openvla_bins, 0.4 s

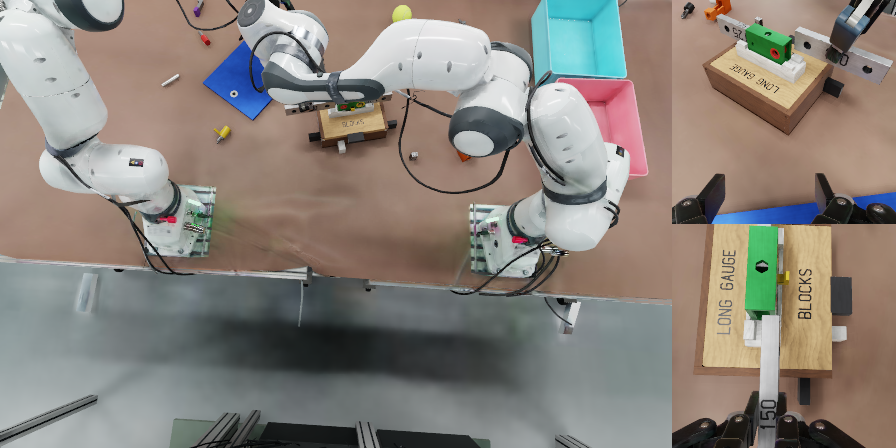R -77 -351 986, 25 18 95, 19 95 -23, 15. L -154 -557 1018, 48 62 62, -69 70 -17, 73. Camera 1035, 0 -22 -98

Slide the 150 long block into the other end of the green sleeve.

128 127 128 128 127 128 0 128 128 128 128 128 128 222
